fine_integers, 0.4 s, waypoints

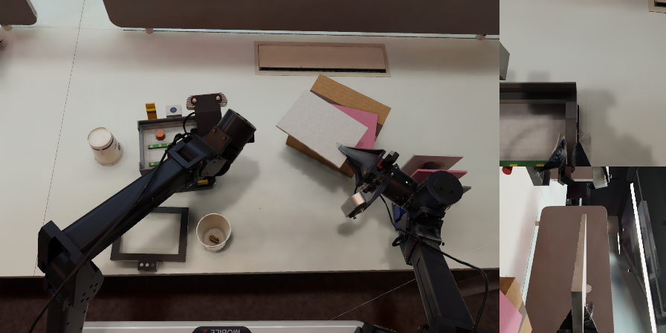R 360 -243 246, 62 79 0, 0 0 100, 5. L 450 23 154, 68 8 -73, 12 -99 1, 8. Camera 8 -11 957, 41 -6 -91, -2 -100 6
36037,-24328,24599,6333,18410,18350,497,45039,2286,15399,-28771,-1790,-11486,755

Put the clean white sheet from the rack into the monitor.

36040,-24330,24592,6338,18410,18350,0,42679,1665,15429,-29263,-120,-11242,0
